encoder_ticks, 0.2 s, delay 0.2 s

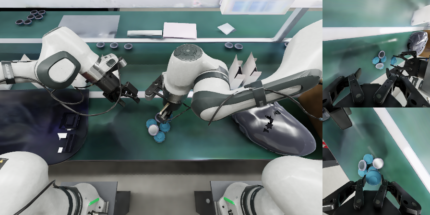R joints -53 53 82 -145 -66 130 24, 334 -28 91, -6 12 -99, 82 -56 -12, 53. L joints 82 59 -83 -147 38 134 -26, 380 129 133, -21 -52 -83, -11 -83 55, 84. Camera 62 3 704, 46 -1 -89, -1 -100 0
1450,2646,2978,401,1295,3526,2321,53,2986,2721,1103,381,2485,3569,1755,84

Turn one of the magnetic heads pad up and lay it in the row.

1151,2824,3002,323,1467,3602,2273,12,2955,2817,1176,371,2305,3669,1551,84
